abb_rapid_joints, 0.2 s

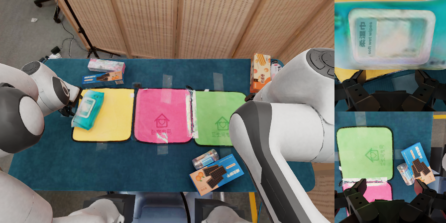R joints 0 -41 0 -154 -1 113 45, 332 -255 315, 1 -1 -100, -100 0 -1, 85. L joints 10 27 13 -130 -14 155 91, 487 463 25, 0 -1 -100, -98 20 0, 85. Camera 152 -20 864, 36 3 -93, 5 -100 -1
T_ROB_R: MoveAbsJ [-0.3,-40.8,0.3,-153.6,-0.8,113.4,45.1], vmax, fine, tool0;
T_ROB_R: g_MoveTo 84.9;
T_ROB_L: MoveAbsJ [9.7,26.6,12.7,-129.6,-14.5,154.6,91.0], vmax, fine, tool0;
T_ROB_L: g_MoveTo 85.0;

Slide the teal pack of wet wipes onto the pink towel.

T_ROB_L: MoveAbsJ [4.5,23.1,12.8,-136.1,-14.5,157.9,83.0], vmax, fine, tool0;
